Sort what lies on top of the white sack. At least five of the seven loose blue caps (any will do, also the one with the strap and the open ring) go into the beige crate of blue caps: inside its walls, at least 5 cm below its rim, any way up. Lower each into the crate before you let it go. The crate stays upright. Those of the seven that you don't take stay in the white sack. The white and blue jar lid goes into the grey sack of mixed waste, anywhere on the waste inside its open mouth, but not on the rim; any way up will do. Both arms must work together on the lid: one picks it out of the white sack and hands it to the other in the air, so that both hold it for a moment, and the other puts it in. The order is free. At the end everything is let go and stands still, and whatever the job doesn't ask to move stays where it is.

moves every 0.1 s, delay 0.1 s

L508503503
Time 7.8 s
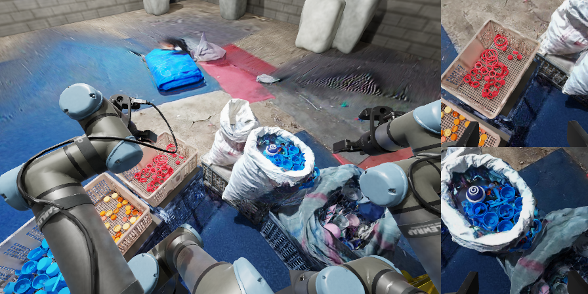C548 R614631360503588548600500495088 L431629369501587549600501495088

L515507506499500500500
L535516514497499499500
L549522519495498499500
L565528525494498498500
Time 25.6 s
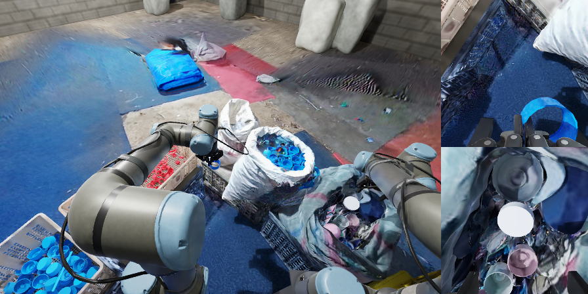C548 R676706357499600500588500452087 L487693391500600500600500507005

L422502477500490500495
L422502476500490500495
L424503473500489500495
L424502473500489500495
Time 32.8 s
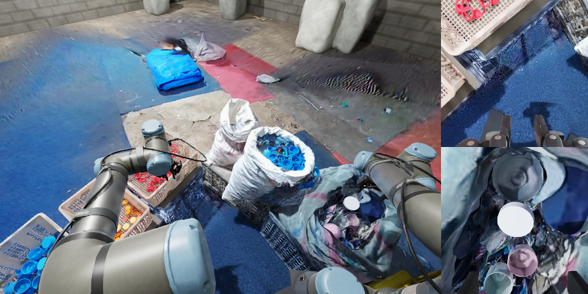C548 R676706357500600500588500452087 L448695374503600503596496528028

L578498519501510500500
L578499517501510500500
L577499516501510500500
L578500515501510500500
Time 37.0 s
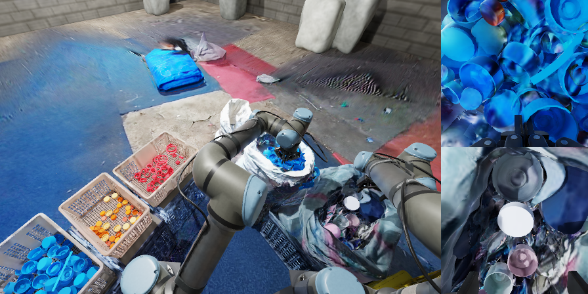C548 R676706357500600500588500452087 L587704406499600500595500468004

L485465498
L489485498
L495492500
L499498500
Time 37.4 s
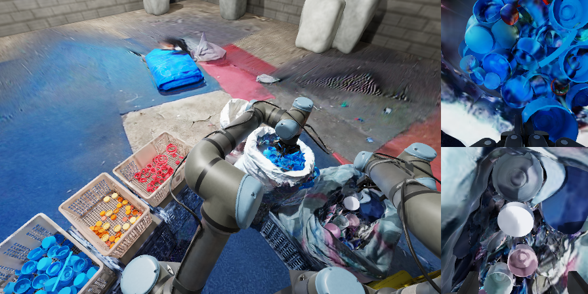C548 R676706357500600500588500452087 L582692405500600500595500468004

L499498501
L499498501
L500498501
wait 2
L491499498500499500496
L483499496500497500496
L459500491500494500496
L444501488500493500496
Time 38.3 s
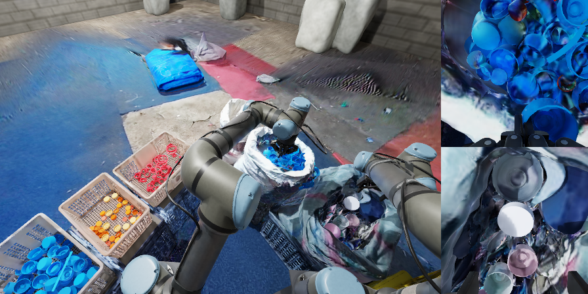C548 R676706357500600500588500452087 L578692405500600500595500470004

L426501484500491500496
L424500484500491500496
L421501483500490500496
L422501483500490500496
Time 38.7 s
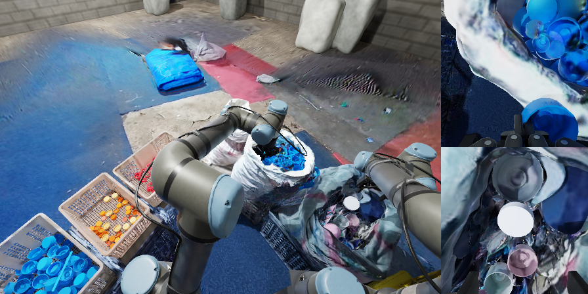C548 R676706357500600500588500452087 L553692399500600500598500480004

L421501482500490500496
L421501483500490500496
L421501483500490500496
L421501483500490500496
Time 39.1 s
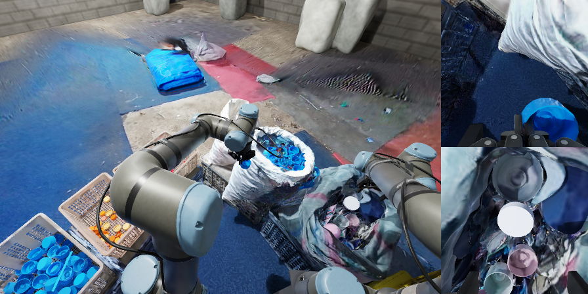C548 R676706357500600500588500452087 L524693393500600500600500492004

L421501482500490500496
L421501483500490500496
L421502483500490500496
L421502483500490500496
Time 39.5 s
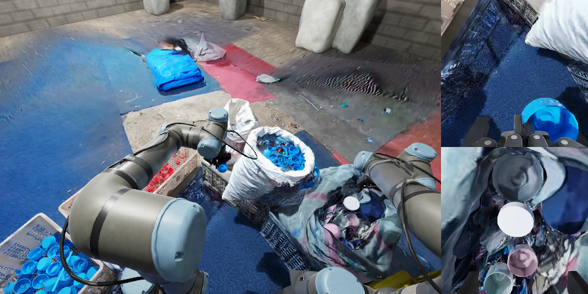C548 R676706357499600500588500452087 L496693387500600500600500505004

L421502482500490500496
L421501482500490500496
L421502481500490500496
L421503479500490500496
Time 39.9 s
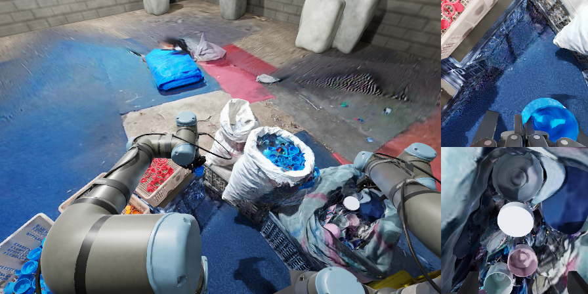C548 R676706357499600500588500452087 L467693381500600500598500518004

L423504477500490500496
L423504476500490500496
L423505475500490500496
L424505474500490500496
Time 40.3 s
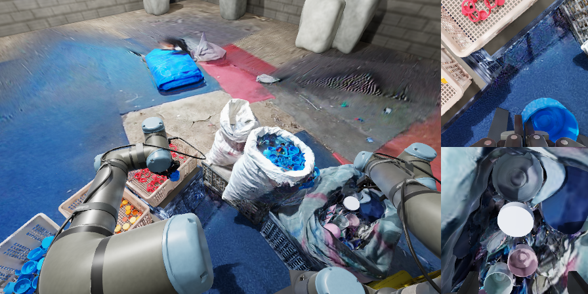C548 R676706357499600500588500452087 L443694374500600500596500528004

L425506472500490500496
L425506471500490500496
L425507469500490499496
L426508468500490499496
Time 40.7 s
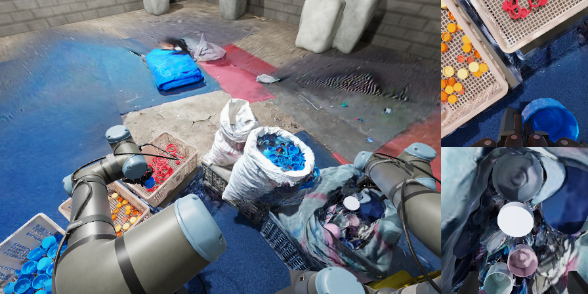C548 R676706357499600500588500452087 L412696363500600500591500542004

L427509466500490500496
L428510466500490500496
L429510464500490500496
L429510463500490499496
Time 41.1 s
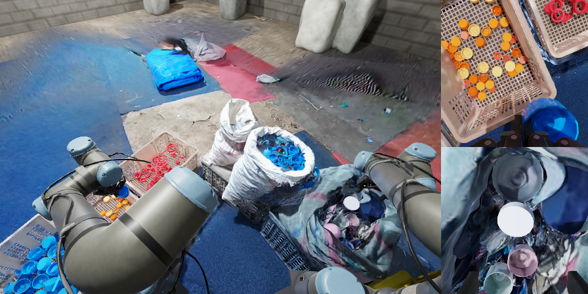C548 R676706357499600500588500452087 L385699351500600500585500553004

L430510462500490500496
L430511461500490500496
L431512459500490500496
L431512457500490499496
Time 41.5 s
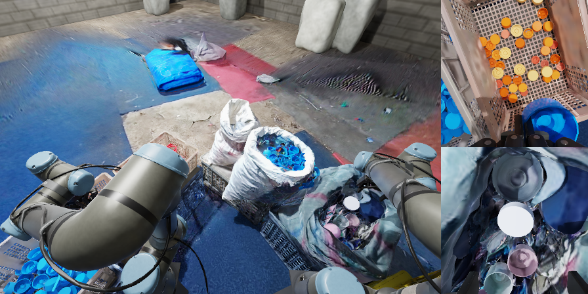C548 R676706357499600500588500452087 L360703337500600500577500563004

L432512457500490499496
L433513456500490500496
L433513456500490500496
L433513456500490500496
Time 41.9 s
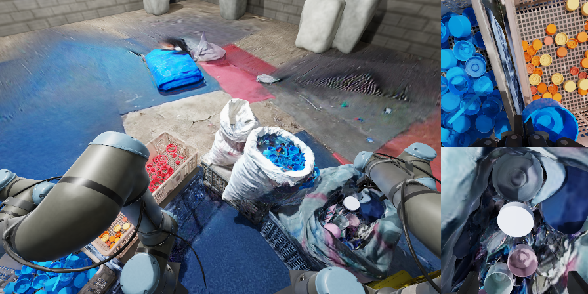C548 R676706357499600500588500452087 L335707322500600500569500572004

L434518457500490500496
L436524457500490500496
L443539461500491500496
L448549465500492499496
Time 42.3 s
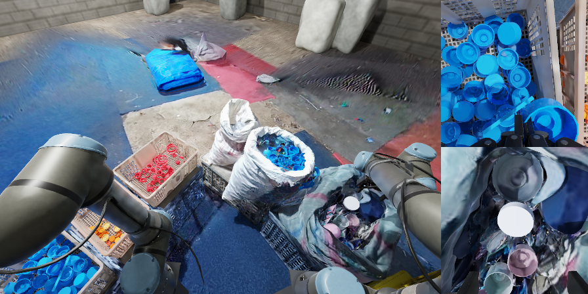C548 R676706357499600500588500452087 L312713306500600500559500580004

L462565475500494499496
L471572481500496500496
L486578490
L494577495
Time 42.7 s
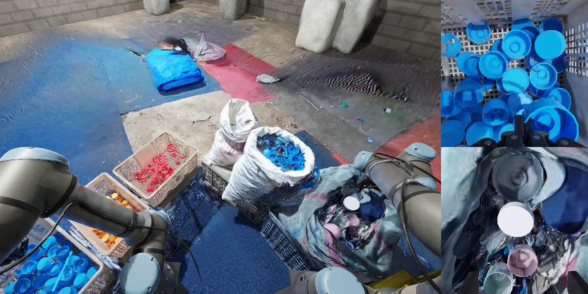C548 R676706357499600500588500452087 L298736297499600500554500584004

L500566499
L501555500
L501536500
L501526500
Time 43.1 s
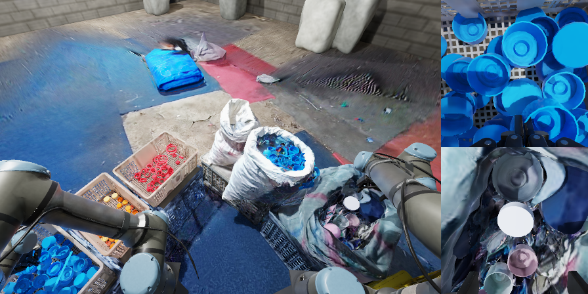C548 R676706357499600500588500452087 L297758297499600500553500585004

L501512500
L501506500
hold
hold
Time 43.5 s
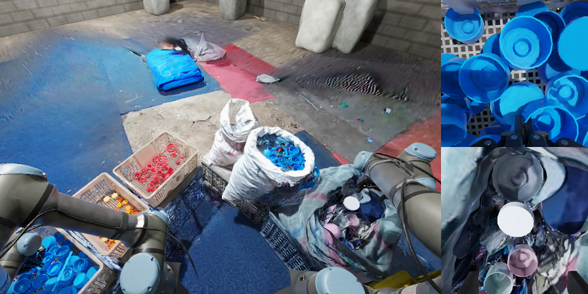C548 R676706357499600500588500452087 L297762297500600500553500585004

hold
L501501500500499499524
L501500500500499499524
L500491500500499500523
L500482500500500500511
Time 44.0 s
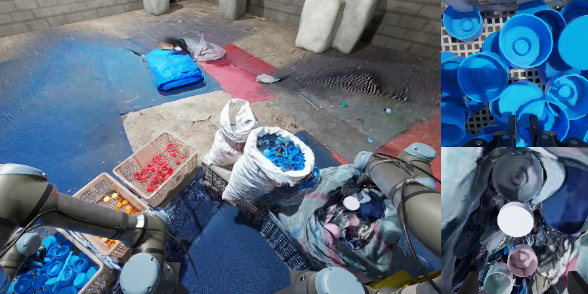C548 R676706357499600500588500452087 L297762297500600500553500585022

L500457500
L500440500
L505423504
L511421508500501501500
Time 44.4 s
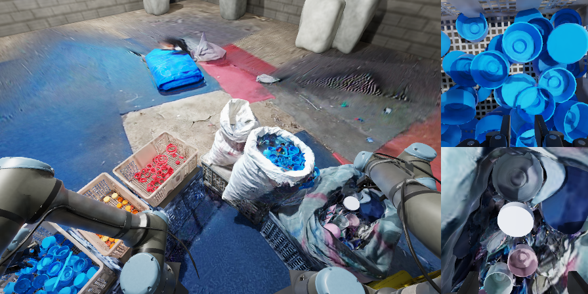C548 R676706357499600500588500452087 L298747297501600500553499585028

L525425518500503501500
L535431524500504500500
L550447534500504500500
L556456538500504500500
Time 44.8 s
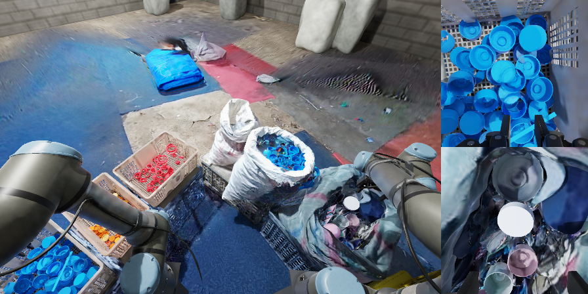C548 R676706357499600500588500452087 L307721303500600500556500583028

L564471543501505500500
L565478543501506499500
L567484545501506499500
L567484545500506500500
